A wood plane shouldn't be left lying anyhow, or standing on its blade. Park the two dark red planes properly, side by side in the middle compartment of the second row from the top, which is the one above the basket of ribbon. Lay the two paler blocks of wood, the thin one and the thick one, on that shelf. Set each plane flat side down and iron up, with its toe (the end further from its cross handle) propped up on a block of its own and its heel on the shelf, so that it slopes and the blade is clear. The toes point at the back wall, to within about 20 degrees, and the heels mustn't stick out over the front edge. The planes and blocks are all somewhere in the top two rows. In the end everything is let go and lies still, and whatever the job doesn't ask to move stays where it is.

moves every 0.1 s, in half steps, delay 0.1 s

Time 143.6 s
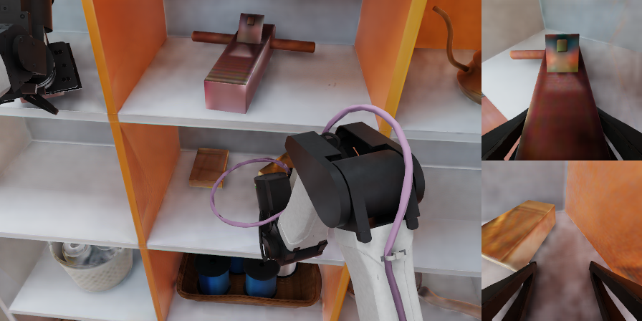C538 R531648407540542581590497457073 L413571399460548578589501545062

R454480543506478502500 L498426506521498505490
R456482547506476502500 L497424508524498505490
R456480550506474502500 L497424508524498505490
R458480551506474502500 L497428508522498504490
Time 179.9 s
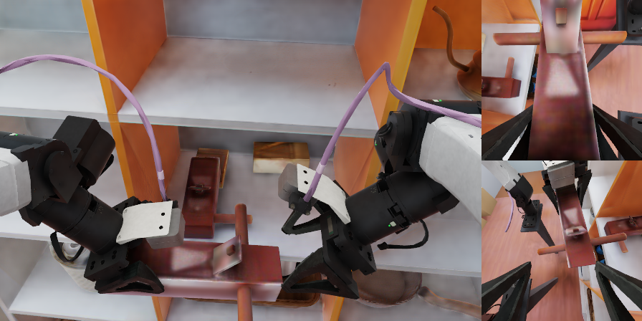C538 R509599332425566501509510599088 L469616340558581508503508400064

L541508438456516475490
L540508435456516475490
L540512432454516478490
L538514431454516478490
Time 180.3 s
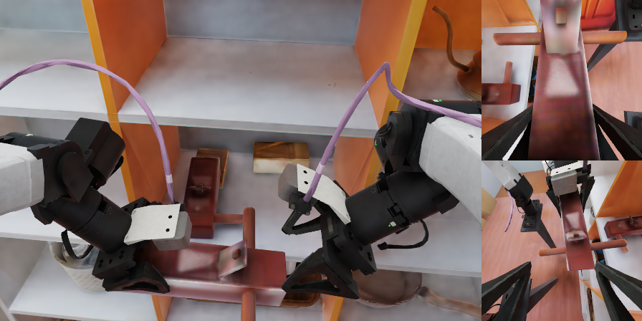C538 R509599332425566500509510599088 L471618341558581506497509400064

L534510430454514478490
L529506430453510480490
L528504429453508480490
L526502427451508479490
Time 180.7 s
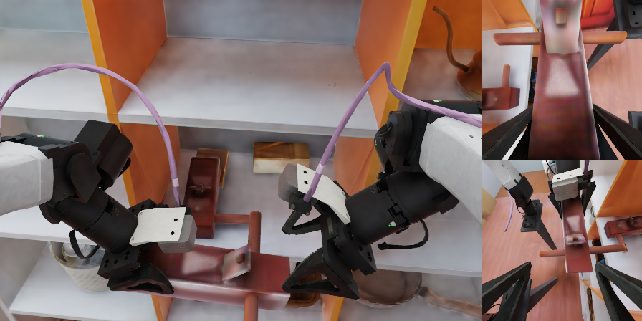C538 R509599332425566500509510599088 L472619342558581504494510401064

L525502426451506479490
L525502426451506479490
L523498428453506480490
L521492431457504481490
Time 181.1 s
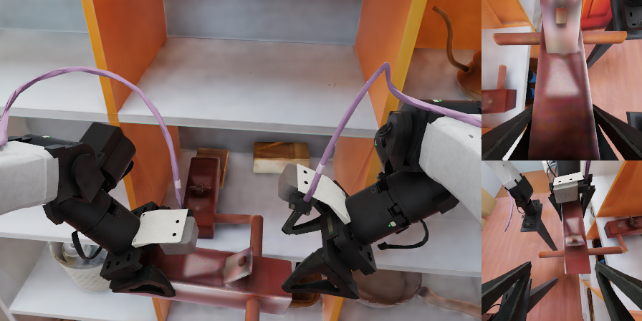C538 R509599332425566500509510599088 L473621341559581502493507400064

L519488437464504481490
L518484446470502483490
L516486455476502485490
L512488464481502489490
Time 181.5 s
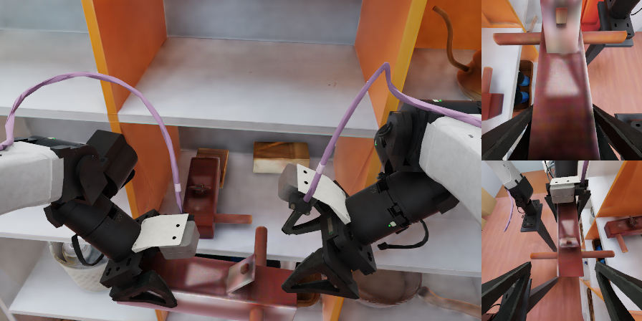C538 R509599332425566500509510599088 L474621337561579493492498400064

L509490474484500491490
L506492485490500493490
L503494492495500496490
L500496497
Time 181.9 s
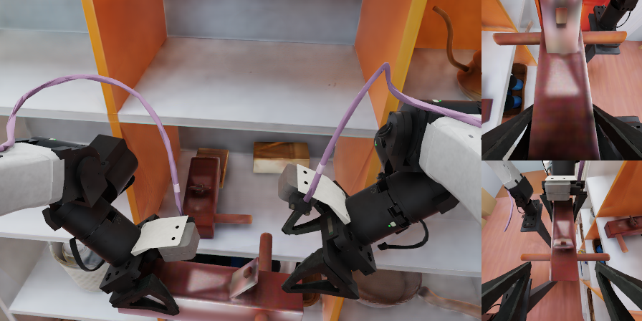C538 R509599332425566500509510599088 L476620333565575487491491401064

hold
hold
hold
hold
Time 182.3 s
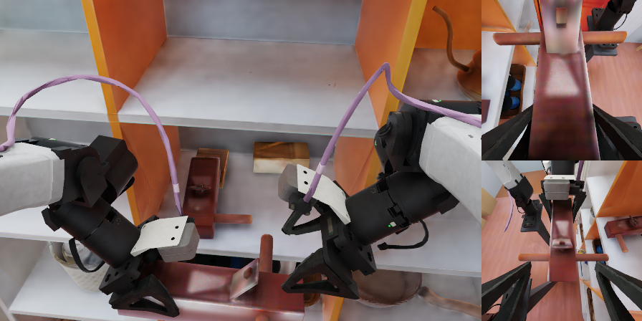C538 R509599332425566500509510599088 L476620332565574486491489401064

R488514503501502498500
R476526509502504497500
R466534510504504495500
R461530513505504496500
R463528517507506498500
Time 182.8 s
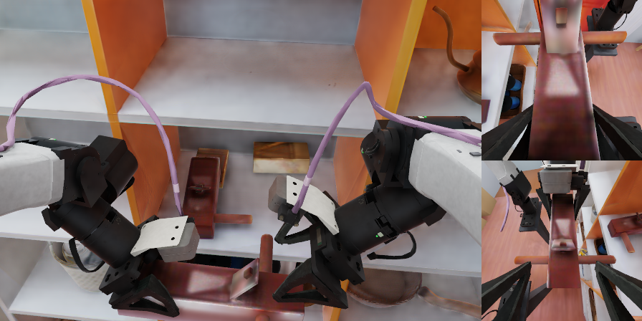C538 R505604331426567500510511599088 L476620332565574486491489401064

R463528520506506499500
R461528519506506499500
R460528518506504499500
R461526516506504499500
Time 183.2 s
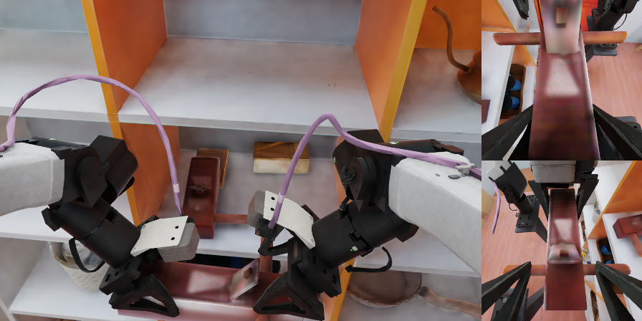C538 R500610331427568500511512599088 L476620332565574486491489401064

R461524516506504499500
R465522517506504499500
R468518516
R470516517
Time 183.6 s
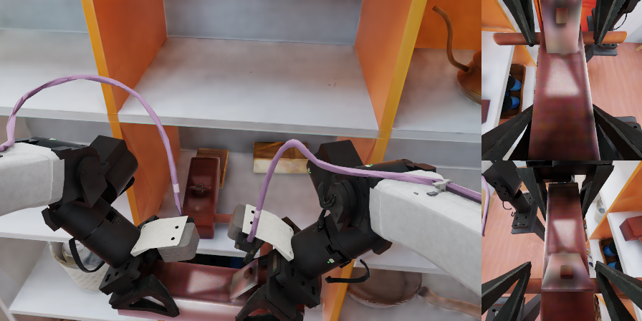C538 R495615331428569499511512599088 L476620332565574486491489401064

R469518515504502501500
R471518513
R472518511
R474514511
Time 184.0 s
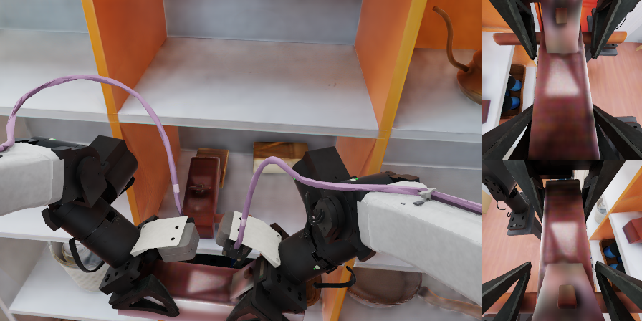C538 R491618331428569500511512599088 L476620332565574486491490401064

R481512509502500501500
R488514506
R492512504
R492508504
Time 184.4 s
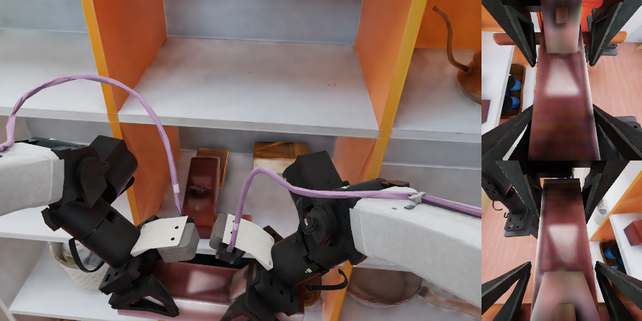C538 R490619332427569501511511599088 L476620332565575486491490401064

R494500505500500500500
R494500505500500500460
R494500505500500500460
R494500505500500500460
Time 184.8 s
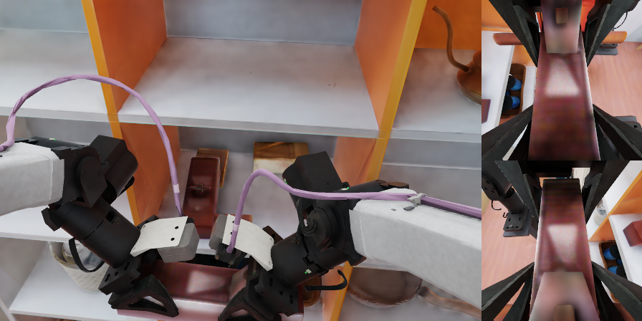C538 R489619332427569501511510599067 L476620333565575486491490401064

R495500504500500500460
R495500504500500500460
R495500504500500500460
R495500504
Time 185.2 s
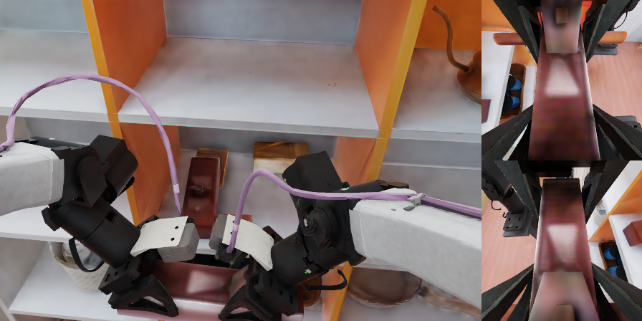C538 R489619332427569501511510599064 L476620333565575486491490401064

R495500504
R495500504
R498500503
hold
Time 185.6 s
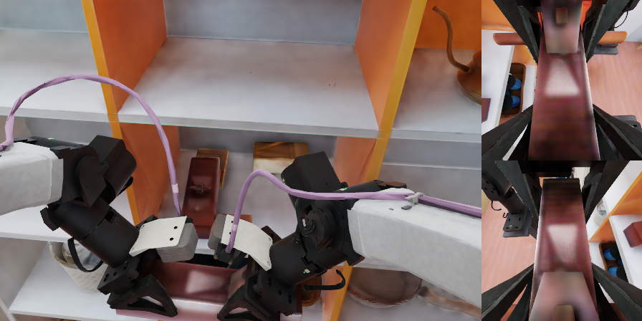C538 R489620332427568501511510599064 L475620333565575486491490401064

L504498501
L504498501
L504498501
L504498501500500497527
L504498501500500497527
L503500500498500499524
